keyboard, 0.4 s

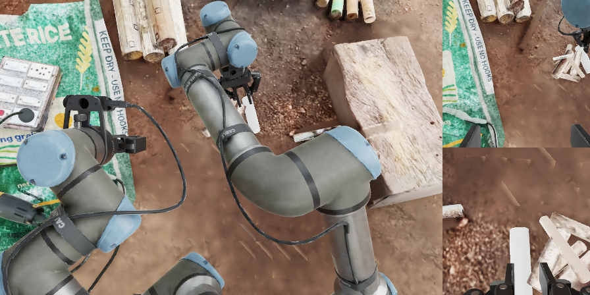R 45 1097 561, 26 90 -35, -96 20 -18, 28. L -239 788 315, 6 88 46, 100 -3 -6, 87. Camera 1212, -2 94 35, 100 2 0

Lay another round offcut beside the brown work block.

R> a83 r8 w23 k11 q27 j3 x1
